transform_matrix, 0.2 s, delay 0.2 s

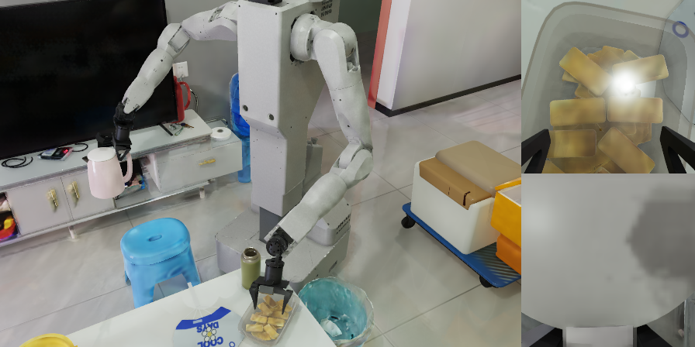R 373 -579 208, 25 -14 -96, -47 -88 0, 32. L 537 355 64, 47 20 -86, 39 -92 -1, 89. Base. Camera 1335 933 1270, -65 -50 -56, -61 79 0
right matrix: 0.847 -0.469 0.249 0.373 -0.449 -0.883 -0.137 -0.579 0.284 0.004 -0.959 0.208; gripper: 0.032
left matrix: 0.793 0.391 0.466 0.537 0.334 -0.920 0.204 0.355 0.509 -0.007 -0.861 0.064; gripper: 0.089
base: 0.000 0.000 0.000

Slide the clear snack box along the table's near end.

right matrix: 0.847 -0.469 0.250 0.373 -0.449 -0.883 -0.137 -0.579 0.285 0.004 -0.959 0.208; gripper: 0.000
left matrix: 0.789 0.388 0.476 0.551 0.334 -0.921 0.199 0.367 0.516 0.002 -0.857 0.063; gripper: 0.090
